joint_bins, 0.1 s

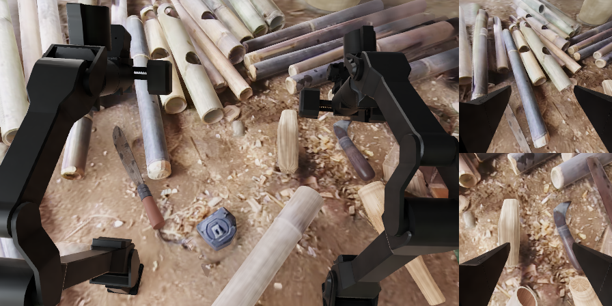R joints 3 94 81 -55 2 3, 381 -211 165, 39 0 -92, 0 -100 0, 86. L joints 1 69 73 -44 1 -1, 348 230 286, 76 -1 -64, 0 -100 2, 86. Camera -112 -13 726, 54 6 -84, 10 -100 0

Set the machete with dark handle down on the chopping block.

118 116 123 134 123 119 255 128 128 128 128 128 128 255
